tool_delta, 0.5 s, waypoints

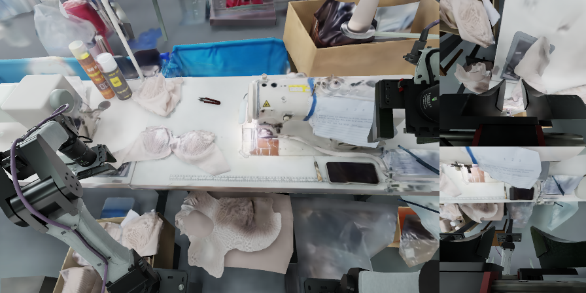R 314 390 257, 1 89 45, 100 3 -8, 87. L -433 664 368, -3 100 7, -33 -7 94, 38. Camera 700, -7 84 54, 100 9 0

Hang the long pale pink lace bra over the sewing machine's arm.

L500499518499500500492
